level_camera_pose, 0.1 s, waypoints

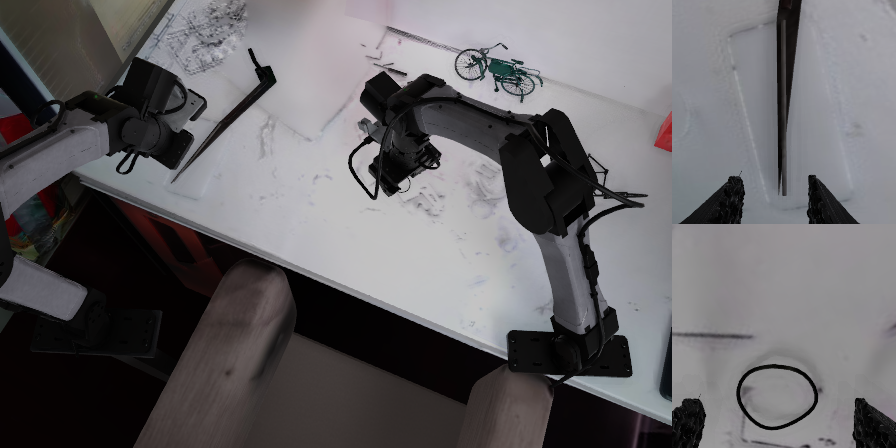R 120 953 500, 1 100 -1, 78 0 63, 74. L -289 869 528, 8 91 41, 84 16 -52, 33. Camera 973, 0 92 39, 100 1 0
R530738375501600499578500563074 L428717382508591541584516448033

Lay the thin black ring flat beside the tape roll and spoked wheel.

R530741375501600499578500563073 L427714380508592539585515449034
